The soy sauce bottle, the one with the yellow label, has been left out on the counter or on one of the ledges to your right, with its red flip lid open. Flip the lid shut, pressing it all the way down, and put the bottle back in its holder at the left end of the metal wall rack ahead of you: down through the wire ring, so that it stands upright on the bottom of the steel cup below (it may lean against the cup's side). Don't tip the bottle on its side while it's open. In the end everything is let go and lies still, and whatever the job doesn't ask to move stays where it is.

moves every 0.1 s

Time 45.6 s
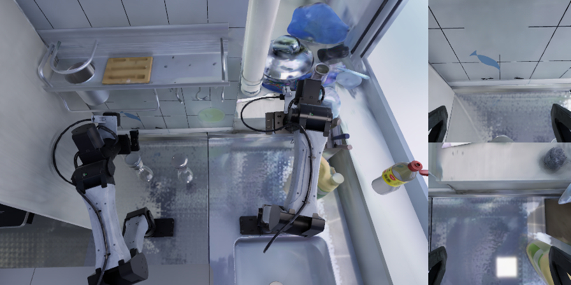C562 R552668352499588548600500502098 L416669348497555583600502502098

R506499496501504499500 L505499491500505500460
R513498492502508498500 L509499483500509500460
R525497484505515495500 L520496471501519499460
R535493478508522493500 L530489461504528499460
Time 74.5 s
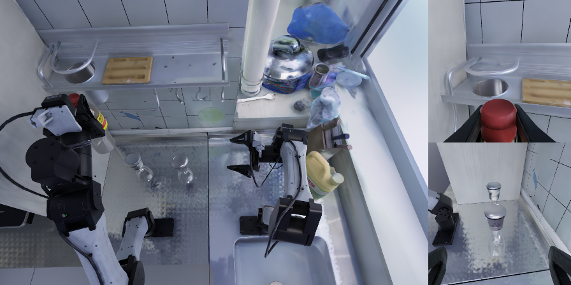C562 R506677330403522511511500599097 L414606335476491597597500524028

L497474502505499501490
L495453503509497502490
L496438505512497503490
L496429499516497504490
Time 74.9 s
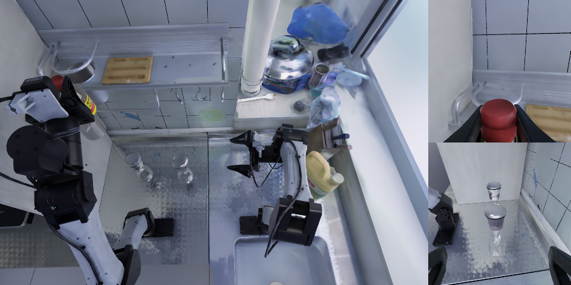C562 R506677330403522511511501599097 L413590336474480594596500527028

L498427494518497505490
L504427482522498506490
L508428472525498507490
L510433470526499507490
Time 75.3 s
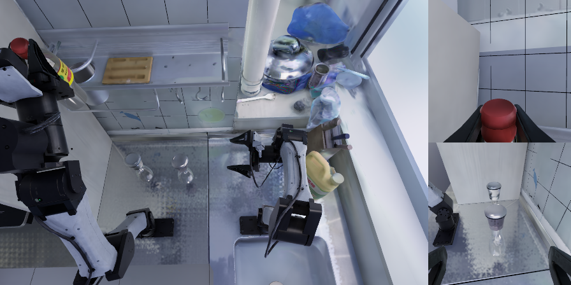C562 R506677330403522511511501599097 L414568333474459587596500528028

L509437473525499507490
L500462505514499504490
L492484537504499502490
L488501561497500500490
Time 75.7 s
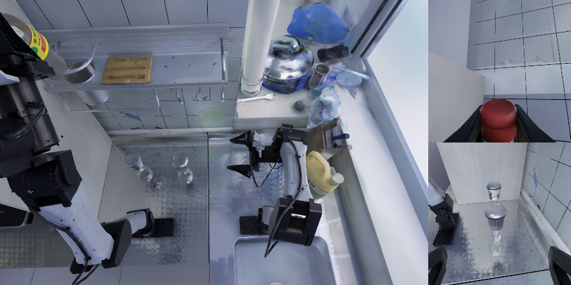C562 R506677330403522511511501599097 L414550330475438574595499531028

L486506569495501500490
L488510560494503499490
L491510546494503498490
L496513527493504497490
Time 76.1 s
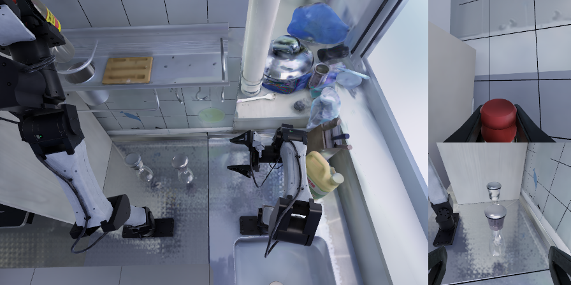C562 R506677330403522511511501599097 L408557355473448581595501532028

L498515515492503497490
L498516510492503497490
L498517512492503497490
L497518515492503497490
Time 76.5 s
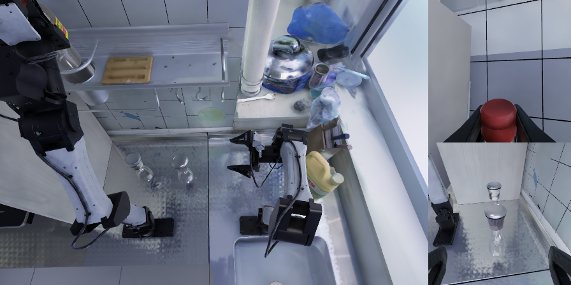C562 R506677330403522511511501599097 L406563360472459587595501531028

L497519516491502497490
L497518514492502496490
L497517512493502497490
L497516509494502497490
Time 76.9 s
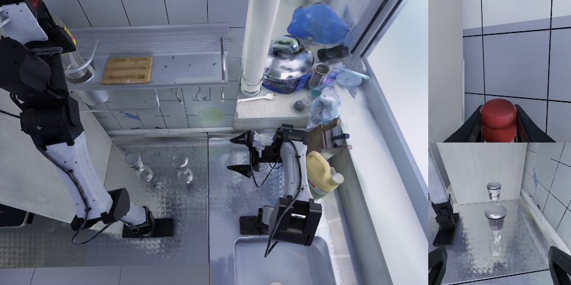C562 R506677330403522511511501599097 L405570365471469591595502531028

L496517509494502497490
L496523512492502496490
L496530515491502496490
L497537515491502496490
